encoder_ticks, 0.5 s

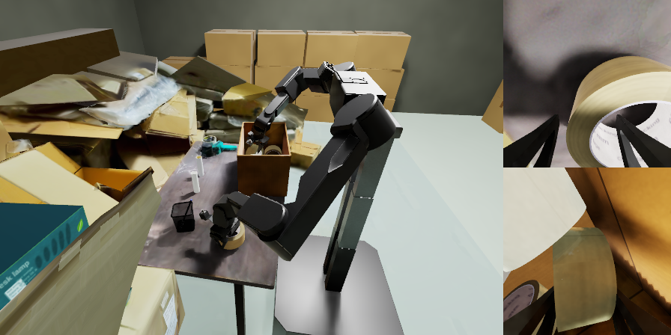R joints -61 61 100 -105 -44 4 59, 365 -315 99, 25 -12 -96, 88 -40 28, 52. L joints 48 -44 -84 90 70 30 -64, 398 259 31, 2 4 -100, -32 -95 -4, 59. Camera 216 869 793, 11 -82 -56, -99 -14 0
1349,2743,3184,848,1544,2090,2721,52,2595,1544,1087,3071,2844,2391,1321,59

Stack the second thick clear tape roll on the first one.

1273,2797,3143,770,1473,2138,2801,12,2655,1475,1156,3210,2915,2417,1257,46
